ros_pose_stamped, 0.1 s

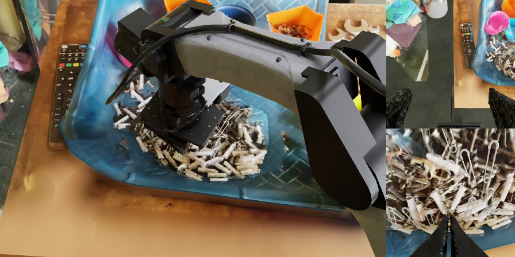R 292 41 32, 1 0 -100, -45 -89 0, 5. L 272 324 296, 45 1 -90, 0 -100 -1, 94. Camera -119 -3 717, 54 4 -84, 6 -100 0
right_pose: {position: {x: 0.2917, y: 0.0408, z: 0.0324}, orientation: {x: 0.973, y: -0.229, z: 0.003, w: 0.000}}
right_gripper: {position: 0.0054}
left_pose: {position: {x: 0.2716, y: 0.3237, z: 0.2956}, orientation: {x: -0.973, y: 0.002, z: -0.229, w: 0.003}}
left_gripper: {position: 0.0940}

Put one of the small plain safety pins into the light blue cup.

right_pose: {position: {x: 0.3008, y: 0.0296, z: 0.0684}, orientation: {x: 0.982, y: -0.190, z: -0.009, w: 0.008}}
right_gripper: {position: 0.0000}
left_pose: {position: {x: 0.2715, y: 0.3237, z: 0.2957}, orientation: {x: -0.973, y: 0.001, z: -0.229, w: 0.003}}
